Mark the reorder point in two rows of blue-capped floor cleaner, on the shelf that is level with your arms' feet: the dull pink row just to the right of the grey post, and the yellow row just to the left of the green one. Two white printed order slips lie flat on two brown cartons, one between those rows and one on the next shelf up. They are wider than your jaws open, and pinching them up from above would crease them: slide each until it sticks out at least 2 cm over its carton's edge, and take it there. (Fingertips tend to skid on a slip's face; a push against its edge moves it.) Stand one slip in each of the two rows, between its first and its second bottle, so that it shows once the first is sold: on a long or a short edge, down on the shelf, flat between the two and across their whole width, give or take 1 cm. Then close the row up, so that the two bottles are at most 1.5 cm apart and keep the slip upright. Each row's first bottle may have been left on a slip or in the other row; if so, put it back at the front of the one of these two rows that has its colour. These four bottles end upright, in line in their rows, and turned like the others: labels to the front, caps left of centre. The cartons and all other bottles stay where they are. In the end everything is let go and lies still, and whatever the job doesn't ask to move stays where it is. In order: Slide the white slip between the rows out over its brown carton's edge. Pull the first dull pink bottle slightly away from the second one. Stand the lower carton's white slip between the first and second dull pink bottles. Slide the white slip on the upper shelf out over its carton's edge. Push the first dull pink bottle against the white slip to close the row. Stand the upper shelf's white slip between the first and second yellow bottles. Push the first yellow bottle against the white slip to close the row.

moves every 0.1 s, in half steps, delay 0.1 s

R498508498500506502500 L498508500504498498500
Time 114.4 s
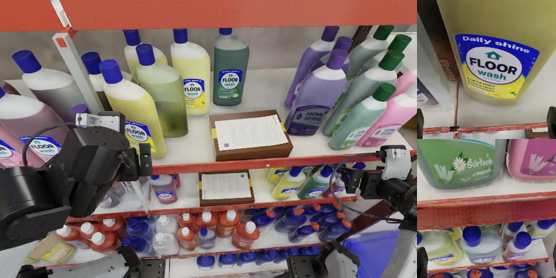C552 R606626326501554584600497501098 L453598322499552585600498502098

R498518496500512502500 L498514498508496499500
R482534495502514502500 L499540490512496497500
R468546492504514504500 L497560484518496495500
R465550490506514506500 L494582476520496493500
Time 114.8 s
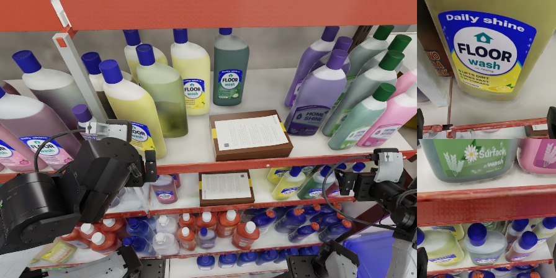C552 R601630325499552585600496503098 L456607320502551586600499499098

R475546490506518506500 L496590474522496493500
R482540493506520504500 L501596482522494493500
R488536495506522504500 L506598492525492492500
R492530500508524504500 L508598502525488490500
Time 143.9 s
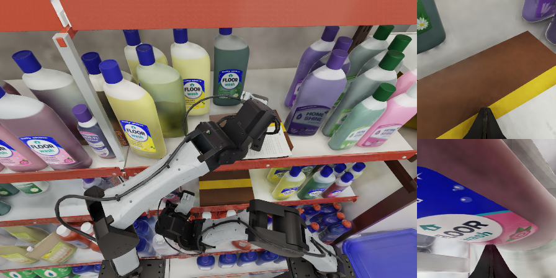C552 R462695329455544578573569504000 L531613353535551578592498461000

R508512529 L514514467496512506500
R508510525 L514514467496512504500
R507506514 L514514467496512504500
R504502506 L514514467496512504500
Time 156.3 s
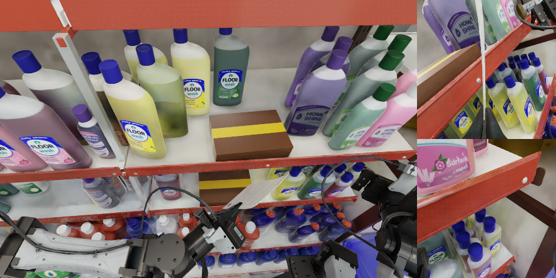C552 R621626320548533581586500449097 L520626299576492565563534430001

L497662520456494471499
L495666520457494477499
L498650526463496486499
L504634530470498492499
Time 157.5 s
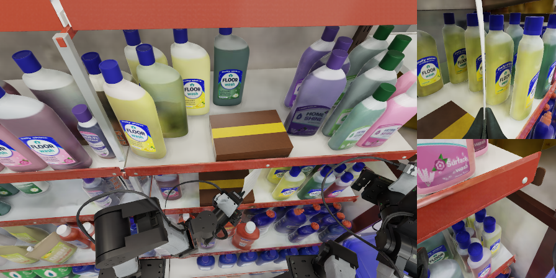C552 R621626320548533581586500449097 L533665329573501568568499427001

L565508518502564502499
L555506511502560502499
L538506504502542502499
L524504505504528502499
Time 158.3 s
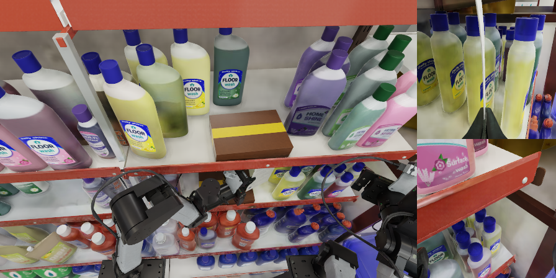C552 R621626320548533581586500449097 L542666338589502546546498411001

L503504488504506502499
L503504490504506502499
L500506492
L500504494
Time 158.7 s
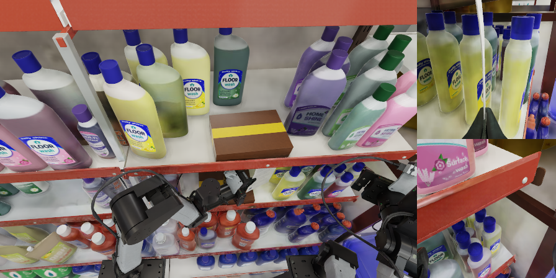C552 R621626320548533581586500449097 L542666338590502544544499410001

L500502496
hold
hold
hold
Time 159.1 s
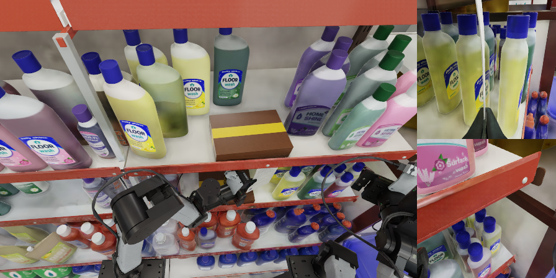C552 R621626320548533581586500449097 L543666337590501543543500410001

L498504500
L498504500
L498504500
L498504500
L498504500
L498504500
L498504500
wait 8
L514502505
L527504510498500500499
L551502517498502500499
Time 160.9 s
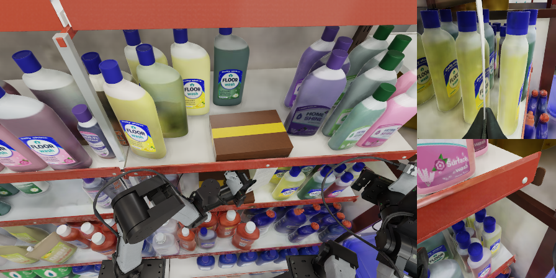C552 R621626320548533581586500449097 L543669337590504543543500410001

L573490523500506496499
L583486523502506494499
L585490517502508494499
L581498511502510496499
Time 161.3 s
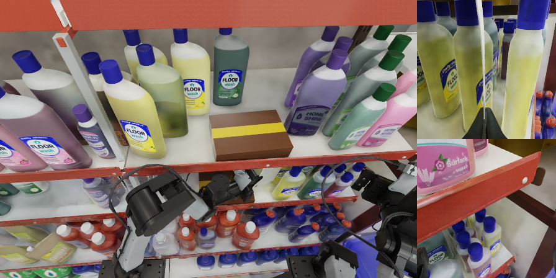C552 R621626320548533581586500449097 L553671343590504543543500410001

L577504511502510496499
L571510512502510496499
L569514512502510496499
L561514512502508496499
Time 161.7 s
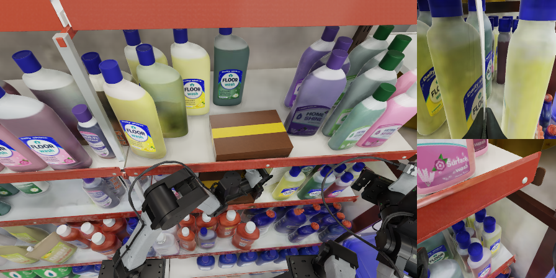C552 R621626320548533581586500449097 L562675346592503538538500408001

L555514511502506496500
L542514507
L534516502
L524514498
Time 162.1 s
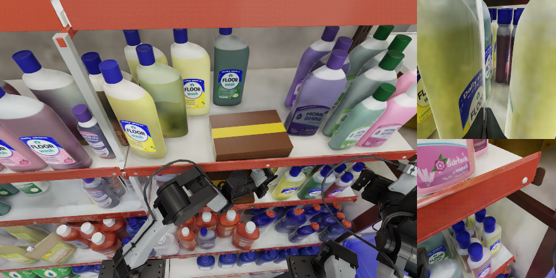C552 R621626320548533581586500449097 L567681349593504536536500407001

L520510497
L520500495
L518496495
L518494495
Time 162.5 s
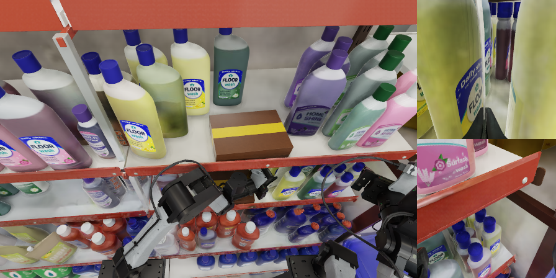C552 R621626320548533581586500449097 L568683349593502536536500407001

L516494495
L516494495
L516494495
L514494495
L510494497
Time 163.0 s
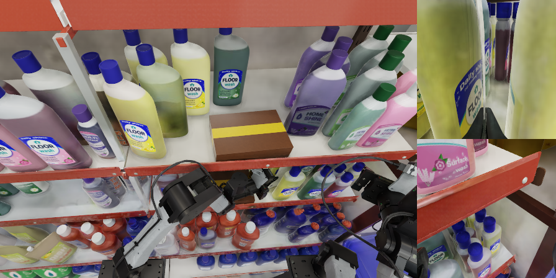C552 R621626320548533581586500449097 L569683348593502536536500407001

L506494498
L504496498
hold
hold
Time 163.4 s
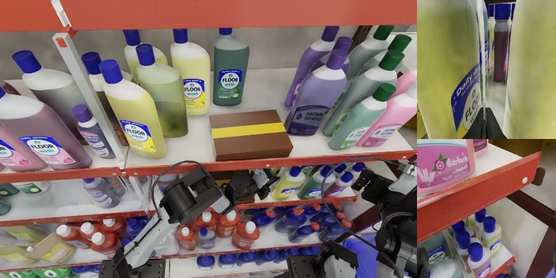C552 R621626320548533581586500449097 L570682348593501536536500407001

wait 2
L500498502
L500498504
L500498504500500500514
L500500504500500500509
L498500504500500500505
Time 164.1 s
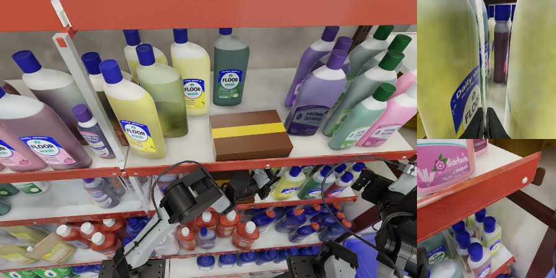C552 R621626320548533581586500449097 L570682348593501536536500407011

hold
L498502502
L498502502
hold
L484498497
L472492494500496500500
L453490485498494500500
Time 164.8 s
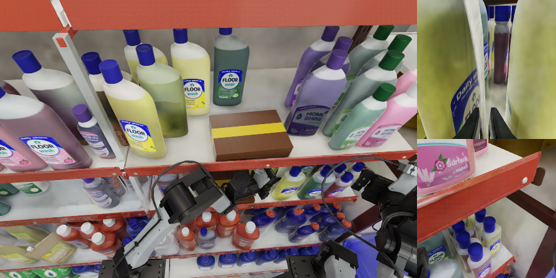C552 R621626320548533581586500449097 L570683348593502536536500407010

L437478482498490498500
L437462488494478494500
L442456494491468491500
L453468481477454491500
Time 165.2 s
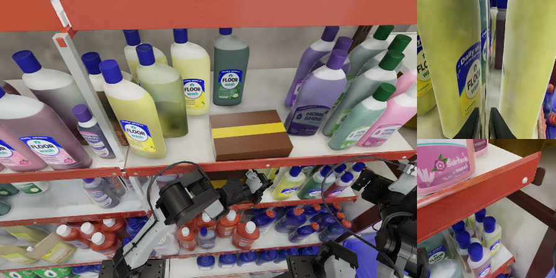C552 R621626320548533581586500449097 L560684346590505543543497410010

L462482460465444490500
L476488440455440485500
L477492444451434481500
L488494461448428473490
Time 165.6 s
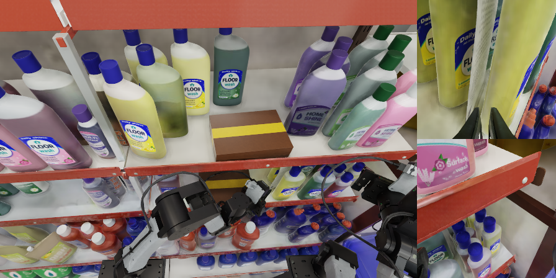C552 R621626320548533581586500449097 L560687334578517560562481424010

L498496474446426467490
L521486491449426457500
L536482502451426449500
L544492507453430447500
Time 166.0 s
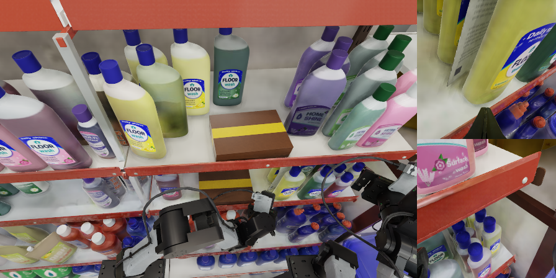C552 R621626320548533581586500449097 L565691328557532575580459456000

L544514505455434451500
L542516505461444457500
L546506505467452458500
L539498510478466465500
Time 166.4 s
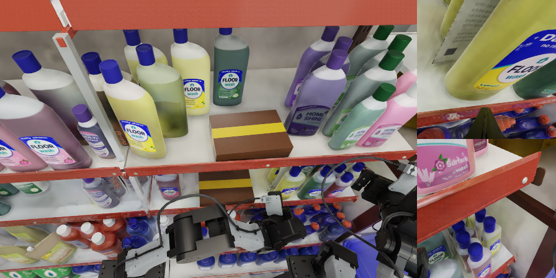C552 R621626320548533581586500449097 L573696328539544581582444491000

L533500514488478473500
L515510521495488486500
L502518528500494494500
L496516530
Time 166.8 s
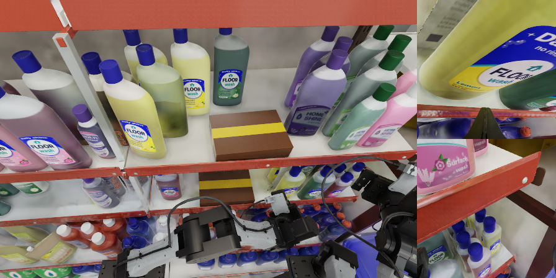C552 R621626320548533581586500449097 L579696329538544581576435500000

L494510540
L491506544
L493502544
L496502540
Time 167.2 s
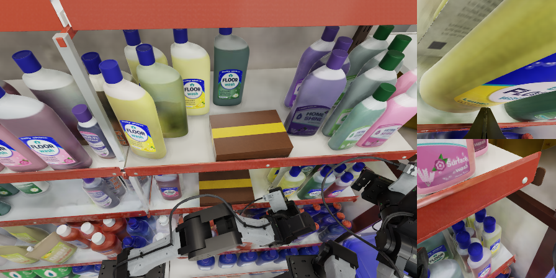C552 R621626320548533581586500449097 L578697333538544581575434501000

L493500544
L491500546
L487498545504494502500
L488500537504494502500
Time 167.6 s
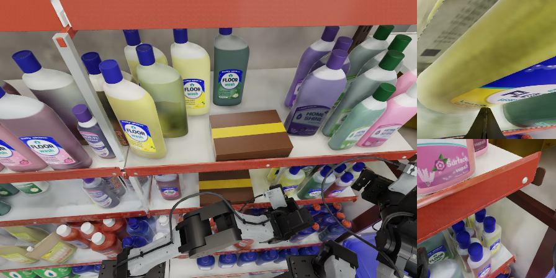C552 R621626320548533581586500449097 L579697336539545580575434500000

L488500531504494502500
L488500527504494502500
L488500527502494502500
L488500527502494502500
L488500527504494502500
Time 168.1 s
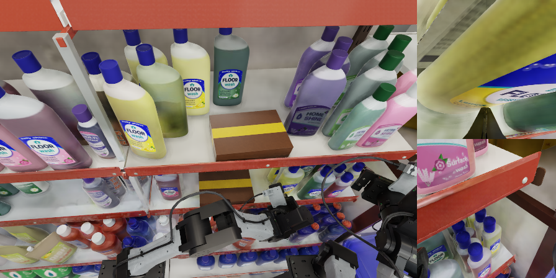C552 R621626320548533581586500449097 L579697337539544581575434500000

L489500523
L489502517
L493502510
L496500504
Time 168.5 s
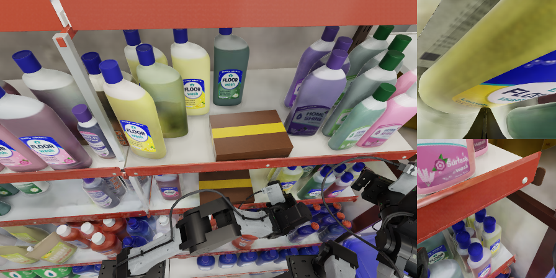C552 R621626320548533581586500449097 L578697340537544582575434501000

hold
hold
hold
hold
